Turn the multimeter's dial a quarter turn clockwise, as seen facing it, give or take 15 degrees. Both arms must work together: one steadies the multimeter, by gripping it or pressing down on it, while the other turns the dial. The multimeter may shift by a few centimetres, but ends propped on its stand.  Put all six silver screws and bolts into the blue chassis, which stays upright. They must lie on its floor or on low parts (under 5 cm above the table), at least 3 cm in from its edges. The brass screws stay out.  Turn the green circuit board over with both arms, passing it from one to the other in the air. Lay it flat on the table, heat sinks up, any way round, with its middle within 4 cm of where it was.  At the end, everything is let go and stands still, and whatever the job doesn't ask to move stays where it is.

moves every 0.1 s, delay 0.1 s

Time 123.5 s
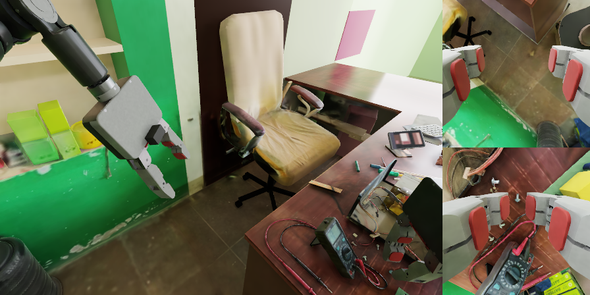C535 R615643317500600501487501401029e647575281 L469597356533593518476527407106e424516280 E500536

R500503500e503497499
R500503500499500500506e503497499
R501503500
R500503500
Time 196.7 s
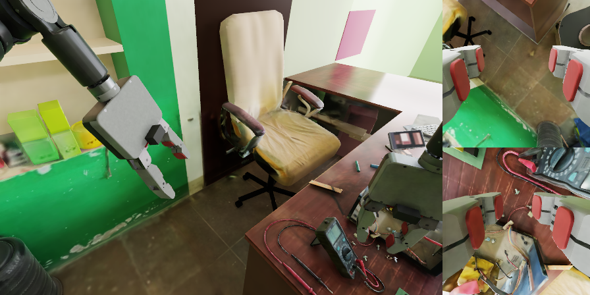C535 R604631329500600501412500548052e626572295 L469597356533593518476527407106e424516280 E500536

hold
hold
hold
hold
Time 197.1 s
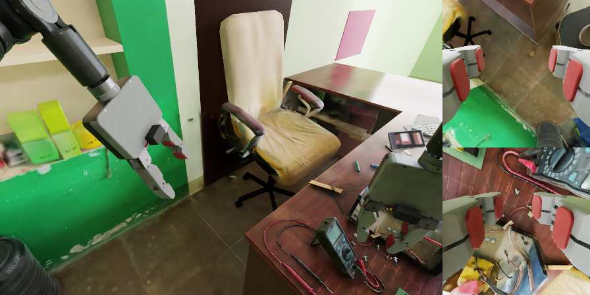C535 R604631329500600501412500548053e626572295 L469597356533593518476527407106e424516280 E500536

hold
hold
R500500500500500500505
hold
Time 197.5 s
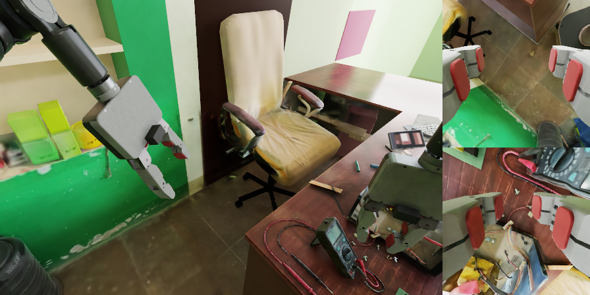C535 R604631329500600501412500548053e626572295 L469597356533593518476527407106e424516280 E500536

hold
hold
R500500500500500500505
hold
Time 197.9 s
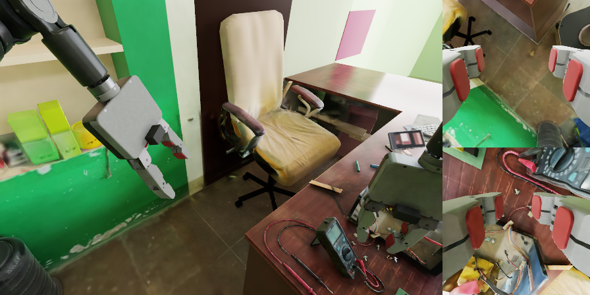C535 R604631329500600501412500548052e626572295 L469597356533593518476527407106e424516280 E500536

hold
hold
R500501500500500500505
hold
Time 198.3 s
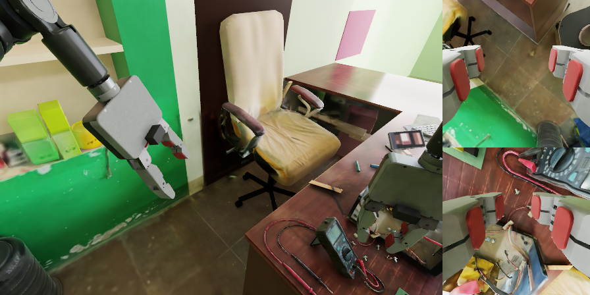C535 R604631329500600501412500548051e626572295 L469597356533593518476527407106e424516280 E500536

hold
R500505500500502500481
R500510499500503500483
R500511498500503500508
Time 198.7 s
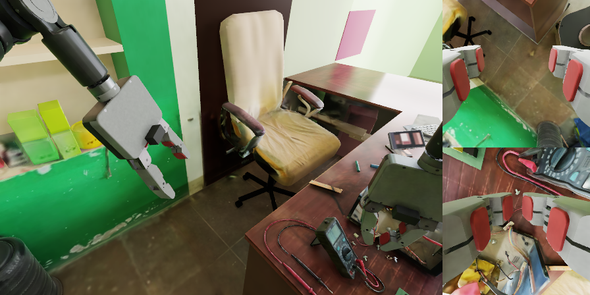C535 R604633329500600501413500549028e626573295 L469597356533593518476527407106e424516280 E500536

R500510499500503500500
R500509499499503500500
R500508499e507502497
R500507499500502500506e507503496
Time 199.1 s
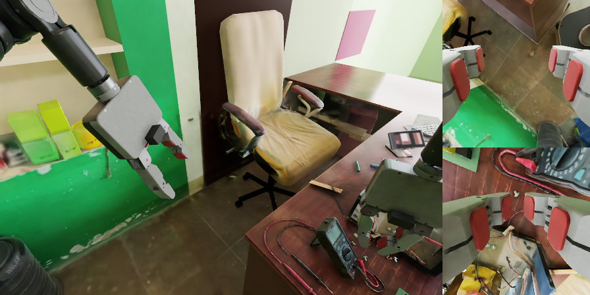C535 R603636329500600501415500552029e626576294 L469597356533593518476527407106e424516280 E500536

R502507499500502500496
R500507500500500500495
R500506500
R500505500
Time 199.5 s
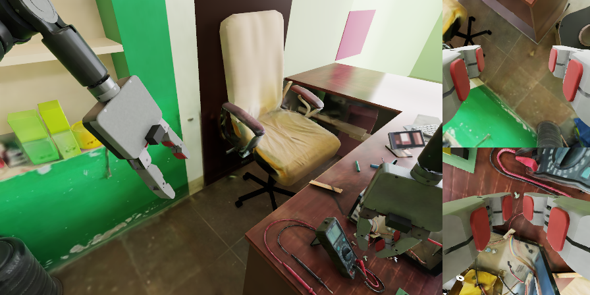C535 R603639328500600500416500554026e628577293 L469597356533593518476527407106e424516280 E500536

R500504500
R500504499
R500504499
R500504500500500500505
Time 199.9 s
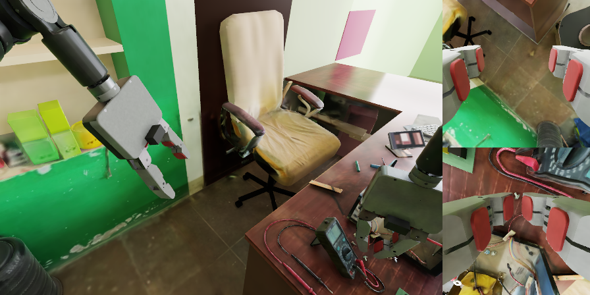C535 R603641328500600500416500554023e628578292 L469597356533593518476527407106e424516280 E500536

R500503500
R500503500
R500503500
R500503500
